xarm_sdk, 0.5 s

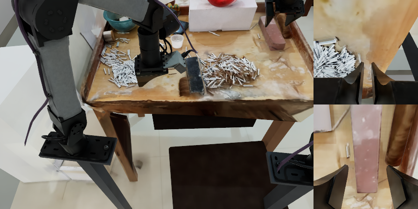R 548 -295 67, 46 5 -89, 9 -100 -1, 67. L 242 165 30, -3 2 -100, -98 -18 3, 13. Camera -253 2 559, 60 15 -79, 14 -99 -8
right.set_servo_cartesian([547.7, -295.4, 66.7, -179.6, -27.4, 5.2])
right.set_gripper_position(657)
left.set_servo_cartesian([242.2, 164.5, 30.2, 178.6, 1.4, -79.5])
left.set_gripper_position(128)

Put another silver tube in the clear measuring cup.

right.set_servo_cartesian([547.6, -295.4, 66.9, -179.6, -27.4, 5.1])
right.set_gripper_position(664)
left.set_servo_cartesian([251.7, 157.5, 20.4, 179.5, 0.4, -78.5])
left.set_gripper_position(142)
